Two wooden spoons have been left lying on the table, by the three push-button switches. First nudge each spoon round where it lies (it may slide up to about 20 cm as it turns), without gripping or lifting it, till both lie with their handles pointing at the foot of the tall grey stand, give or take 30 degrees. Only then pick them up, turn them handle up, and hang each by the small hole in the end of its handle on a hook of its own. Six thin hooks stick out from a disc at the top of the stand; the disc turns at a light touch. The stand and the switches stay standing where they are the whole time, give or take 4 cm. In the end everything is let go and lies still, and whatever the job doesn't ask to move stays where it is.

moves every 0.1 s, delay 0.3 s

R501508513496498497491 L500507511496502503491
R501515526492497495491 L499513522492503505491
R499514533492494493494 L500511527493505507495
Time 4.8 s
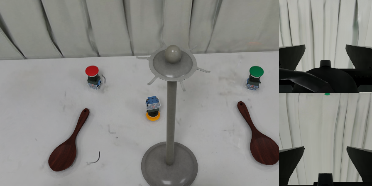C550 R575649315506502600400500506084 L447651321501503600400503501084

R499502523498495495500 L501499520499504506500
R499499524498495494490 L501497521499505506491
R499507530494495493490 L500503525496505506491
R500513534492495493494 L500508528493506507495
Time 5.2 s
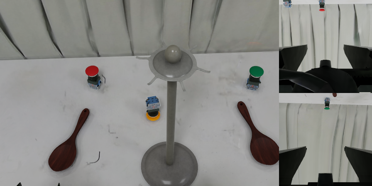C550 R576657324503516599400505502075 L446659329504518598400498504075

R500506524496496494500 L501503520497504506500
R500507524496496494490 L501505520496504506492
R500512530493495494490 L500510525493505507492
R500517534491494493495 L500512529492506508495
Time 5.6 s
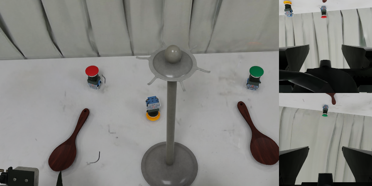C550 R576661334500526597401512497066 L446662337507527596401492510067

R499511523494495495500 L500508520495504506500
R500514522493496495490 L500510519494504506491
R500517528490495494490 L500513524492505506491
R500521532488495493494 L500516527490505507495
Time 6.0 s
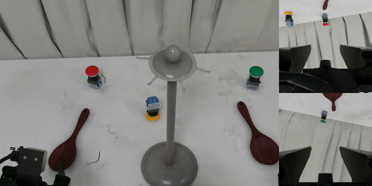C550 R577666345497535593402519490057 L446667346510537592402486516059

R498517521491496495500 L501513518493504505500
R499518521491496495490 L500514518493504505491
R500519527490495494490 L499516523491505506491
R500522532489495493495 L499517527489505507495
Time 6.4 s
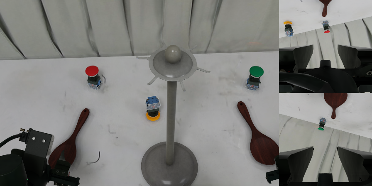C550 R578672355495546589404524483047 L445671355511547588404482521050

R499518520491496495500 L500514517492504506500
R499519520491496495490 L500516517492504506491
R499521527489495494490 L500518522490505506491
R500524531488495493494 L499519526489505507495
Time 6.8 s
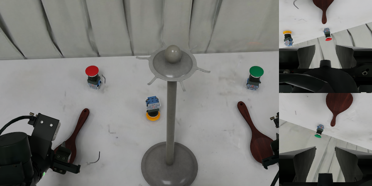C550 R578678366495556583407528475038 L444676364511557582407478528042

R499520519490496495500 L500515516492504505500
R499520518490496495490 L500516516491504506492
R499522525489496494490 L500518522490505506492
R499525530488495493495 L500520525489505507495
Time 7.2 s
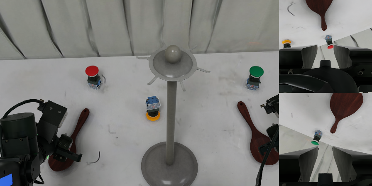C550 R579684376495566575411531467029 L444682372511566574410475535033

R499521518490496495500 L500517515491504505500
R499522517489496495490 L500517515491504505491
R500523525488496495490 L499519521490505506491
R499527528487495494495 L500522524488505507495
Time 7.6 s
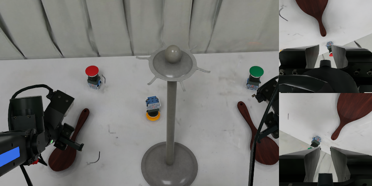C550 R580689386497574567415533459020 L443687381509574566413473542025

R498523516489496495500 L501518514490504505500
R498523515489496495490 L500518513490504505492
R499524523488495495490 L499520519489505506492
R499527524487495494500 L499522521489505506500
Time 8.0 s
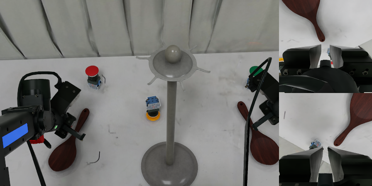C550 R581695397499581558419533452010 L443692390506582558418472549017

R498526513488496495500 L501520513490504505500
R497519501491497497500 L501518510491504504491
R497512496495498499500 L500516510491504504491
R498508497 L500515508492503503500
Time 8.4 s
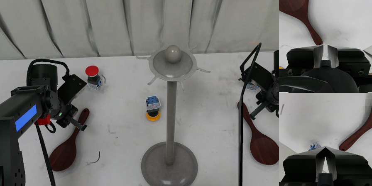C550 R581701408502587549424534444000 L442697398503587549422472555008

R497508498 L501515505493503503500
R497508498 L501513504494502502500
R497508498 L501512503494502502500
R497508498 L501512502495502501500
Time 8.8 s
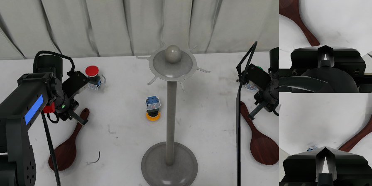C550 R581702407503588547425533442000 L441699403500591542425472560000

R497508498 L501512502495502501500
R498508498 L501512503495502501500
R498507498 L502512501495502501500
R498507498 L502511497496502501500
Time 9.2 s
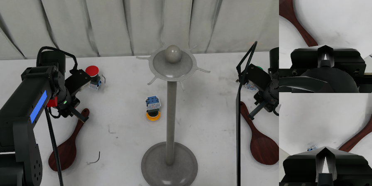C550 R581702407503588547425533442000 L441701406499592539426473562000

R498508498 L502509496497501500500
R498507498 L501508497
R498507498 L501507497
R498507498 L501507497
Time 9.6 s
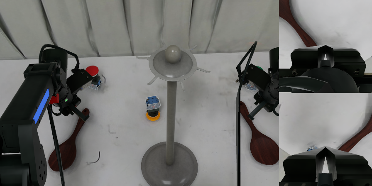C550 R581702407503588547425533442000 L441702407498593537427473563000

R498507498 L501507497
R498507498 L501507497
R498506499 L501507497
R498505499 L501507498
R498505499 L501505498
R498503499 L501503499
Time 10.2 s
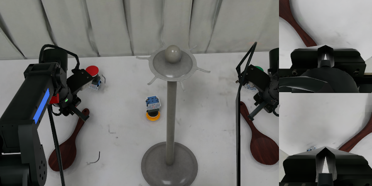C550 R581702407503589546425532442000 L441703406498593536427474563000

R499503499 L501502499
R499503499 L501502500
R499503500 L501502500
R499503500 L501502500
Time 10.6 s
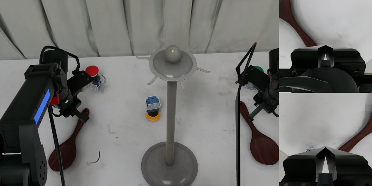C550 R581703407503589546425532442000 L441703406498593536427474563000

R499503500 L501502500
R499503499 L501502500
R499503499 L501502499
R499503500 L501502499
R499502500 L501502500
R499502500
R499502500
R499502500 L501502500
R499503500 L501503500
R497509501 L500509500
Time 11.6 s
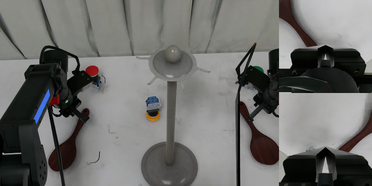C550 R581703407503589546425532442000 L441703406498593536427474563000

R496515502 L499515501
R494519502 L499519502
R494518503501500501500 L499520501
R494517504 L500517501500502500500
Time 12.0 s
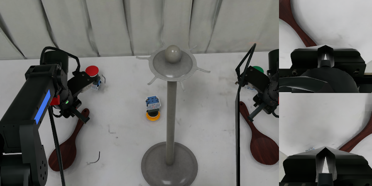C550 R580705407503589545426532441000 L441706406498593535427474564000

R495519503 L502515501
R490515500499498501500 L508509498499504500500
R486508499499496500500 L514504496498506501500
R479503499499494499500 L524501493497509501500
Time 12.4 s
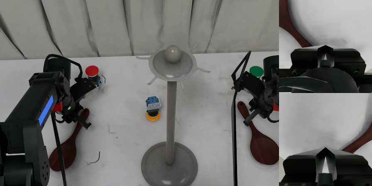C550 R579711408502589546426532441000 L441712406498594535428474565000

R475502497498492499500 L533500491496512502500
R471501493496490498500 L535499486494513502500
R469501489495489498500 L534498482492513502500
R468500485493488498500 L530498477491513502500
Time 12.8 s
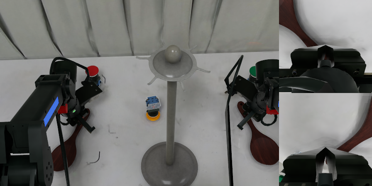C550 R573713407500589545429532437000 L448713405500595532435475572000

R469499482492488498500 L528498475490514502500
R473500477490488497500 L523498471489514502500
R475499475490488497500 L520498467488514502500
R479500471488488497500 L515498465492513502500
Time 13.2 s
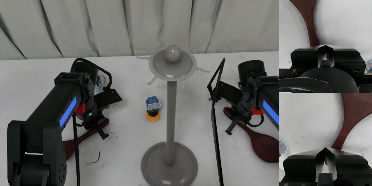C550 R561713402498593537440529425000 L460714397501598522449482584000

R482501468486487497500 L512498464495513501500
R487502465485488497500 L508497473499512501500
R490501465486488497500 L505498480501510500500
R494501469490490498500 L503488492500512501500
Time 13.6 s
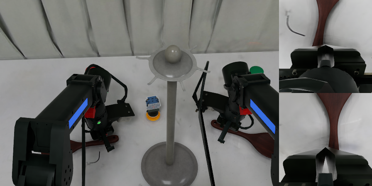C550 R554713393497597524454520414000 L466714384500600510464491593000

R496501474494491499500 L502478502498515502500
R498491488496488498500 L494479502497518503514
R498481501497484498500 L486490494495519504511
R506483500496481497514 L479498488493520505521
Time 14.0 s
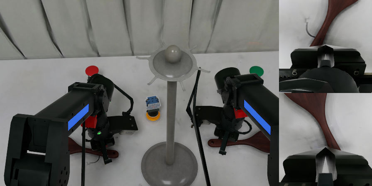C550 R552713381498599511466509407000 L467709381501600510478491597000

R514494491493480496512 L474498490495520505514
R513502490494487497508 L483499493497514503508
R514502492495489497513 L486498494497513503514
R512501493496488497513 L486495495497513503513
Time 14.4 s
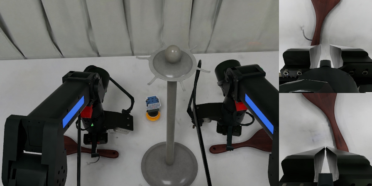C550 R553706383499600509487508401011 L461707380498600505502495600023

R514501492495488497508 L486494494497512503507
R510501493496492498500 L490495496498508502500
R508501494497493499514 L494495498499504501500
R507501494497493499514 L498496497
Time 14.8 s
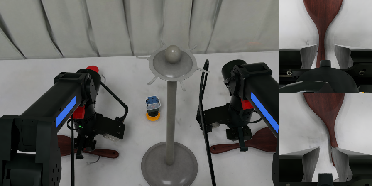C550 R558706381502600505501505400024 L457707378495600502517499599037

R509500494497492499508 L499496498
R509499495497493499500 L499496498
R509499494497493499500 L499496498
R508499494497493499500 L500496498
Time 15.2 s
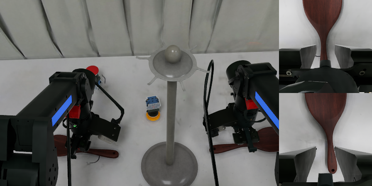C550 R560706381503600503510503401037 L455707378495600502520499598037

R505500495497496499500 L500496498
R502500495 L499496498
R500501496 L500496498
R500502496 L500496498
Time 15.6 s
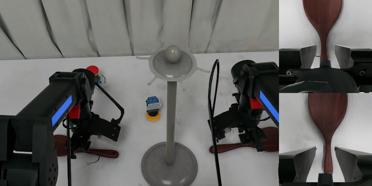C550 R563706380505600502517501401038 L455707378495600502520499598037

R500502496 L499496498
R500502495 L499496498
R500502496 L499496498
R500502497 L500496498
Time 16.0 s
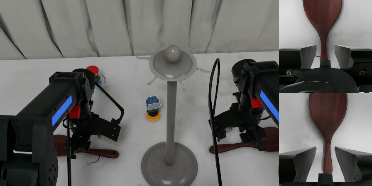C550 R563705380505600502517502401038 L455707378495600502520499598037

R500502497 L500496498
R500502497 L499497499
R500502497 L500498499
R500502497 L500497499
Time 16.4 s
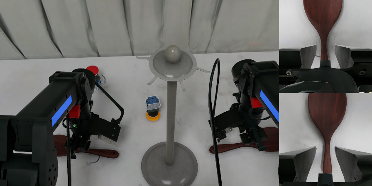C550 R563705380505600502517501401038 L455707378495600502520499598037

R500502497 L500498499
R500502497 L500498499
R500502498 L500498499
L500498499
L500498499
L500498499
hold
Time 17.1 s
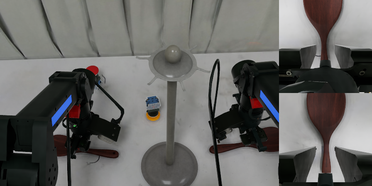C550 R563706379505600501517500402038 L455707378495600502520499598037

hold
hold
hold
R498505500504500501500 L500505499
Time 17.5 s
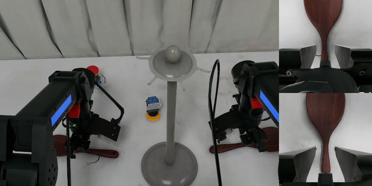C550 R563706379505600500517499402038 L455706378494600502520500598037

R497510500507501502500 L500511499
R497506504507501502500 L501509500
R497503508508501502494 L501510501500500500494
R498504505507501501494 L501512500500500500494
R498505504507501501500 L501514499
R498502504505501501500 L500511499
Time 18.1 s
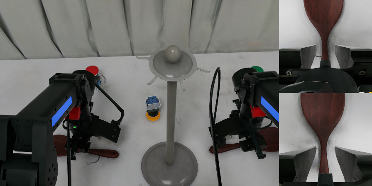C550 R563710378504600506517505402036 L455708377494600502520499598035

R498501505506501501500 L501510500
R497502504506501501500 L501511500
R497504504507501501500 L501513499
R497503505506501501500 L500512499
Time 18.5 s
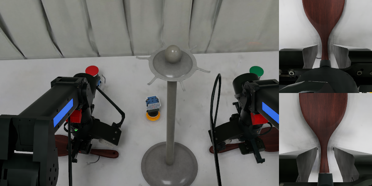C550 R563712378503599511517510402033 L455710377494600502520499598031

R497503504504501501468 L500509499499500500468
R497503502502501501468 L500507500499500500468
R497502501501500501482 L500506499499500500483
R497502500501500501487 L500505499499500500486
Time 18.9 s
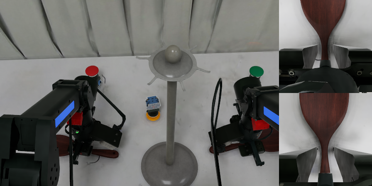C550 R563713379503599517516516403019 L455713377494600502520499598017

R497502500501500501487 L500505499499500500486
R497502501501500501487 L500505499499500500486
R497502500 L500505499
R497502500 L500505499
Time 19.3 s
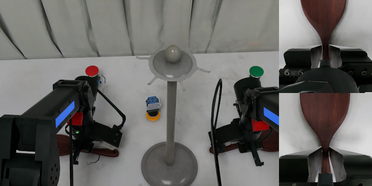C550 R563713379503598517516517403014 L455713377494600502520499598014

R497502500 L500505499
R497502500 L500505499
R497502500 L500505499
R497501500 L500504499
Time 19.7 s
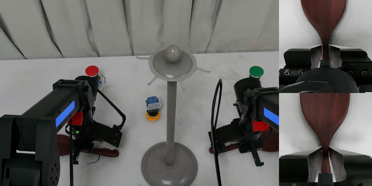C550 R563713379503598518516517403014 L455713377494600502520499598014

R497501501 L500504499
R497502500 L500504498
R497501500 L500504498
R497501500 L500504498
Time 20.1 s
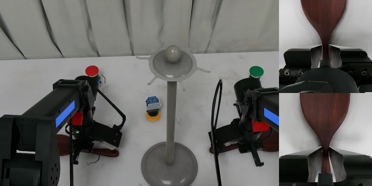C550 R563713379502598518516517403014 L455713377494600502520500598014

R497502500 L500504498
R497501500 L500504498
R498501500 L500504498
R497490500500501503490 L500493498500499497490
R497480500500501506490 L501483498501497494490
R495469497501503511490 L507472495503495490490
R496462496503505513490 L510463494505493487490
R493460493503506517490 L514458493508491484490
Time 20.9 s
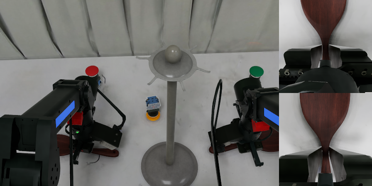C550 R561712378499599517515517403014 L456713377496600501520499598014

R490462490503507519490 L518459490509490482490
R489461489503507520490 L520459489509489481490
R488460490504507521490 L520458491510488480490
R488460491504507521490 L520458491510488480490
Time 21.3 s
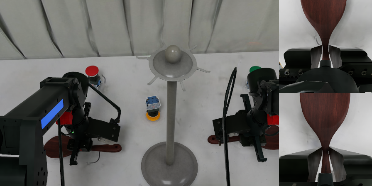C550 R558699375480596521505522403014 L460701371513599508511491599014

R488460491504507521490 L519458491509489480490
R488459491505507521490 L520457491509489480490
R488459491505507521490 L520457490509489480490
R488458492505507521490 L520456490510488480490
